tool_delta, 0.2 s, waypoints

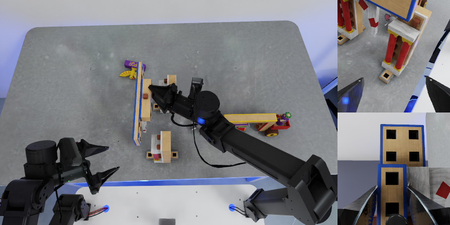R -55 570 327, -87 0 49, 0 100 0, 31. L -179 643 135, 76 52 38, 53 -18 -83, 74. Camera 847, 0 91 41, 100 0 0

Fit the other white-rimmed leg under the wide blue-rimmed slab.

R500523496500501500469 L509496495503515518501
